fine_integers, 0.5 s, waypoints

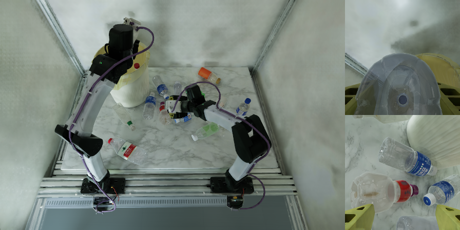R 359 -18 146, 37 70 -62, 85 3 53, 61. L 464 166 485, 96 16 -25, 3 -88 -48, 46. Camera -168 -10 963, 51 -2 -86, -1 -100 1
35917,-1793,14623,-16449,-21394,-12926,6149,46365,16557,48456,-21662,3818,-16091,4621

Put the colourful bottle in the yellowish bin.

34614,-3216,14932,-16673,-23265,-11872,6184,52300,18930,41391,-24012,2764,-14727,167
